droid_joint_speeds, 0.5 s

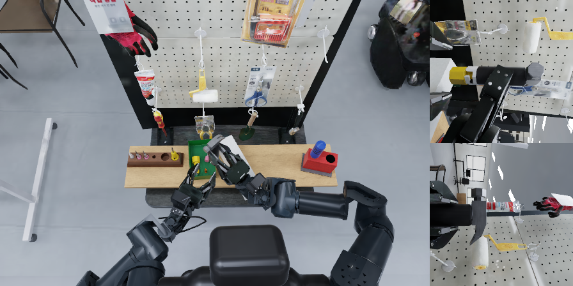R joints -56 -40 95 -115 -39 -31 -40, 428 60 437, 67 65 37, 70 -72 0, 30. L joints 21 46 -19 -147 35 16 20, 386 94 358, 87 -49 -4, -48 -87 2, 57. Camera 15 48 1322, 44 1 -90, -1 -100 -2

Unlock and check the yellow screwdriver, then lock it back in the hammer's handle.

[0.00, 0.02, 0.00, 0.01, 0.00, 0.01, 0.00, 1.00, -0.01, 0.03, -0.03, 0.02, -0.03, -0.07, 0.00, 0.46]
